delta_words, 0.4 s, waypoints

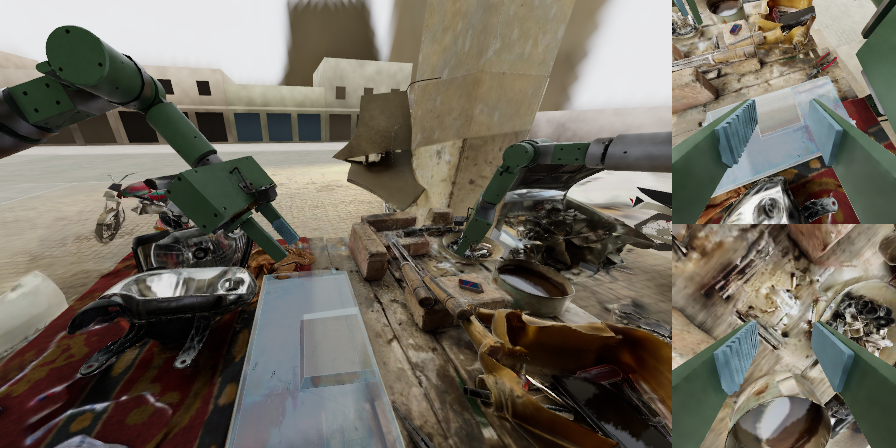R 380 332 568, -4 96 27, 57 -20 80, 48. L -84 179 310, 63 76 -12, -17 -1 -99, 48. Base. Camera 430, 0 42 91, 100 0 0

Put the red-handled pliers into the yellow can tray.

R left 132 up 33 near 90 tipnear 3 cw 3 tipleft 7 close 1 L right 0 tipaway 0 close 1 B500500500
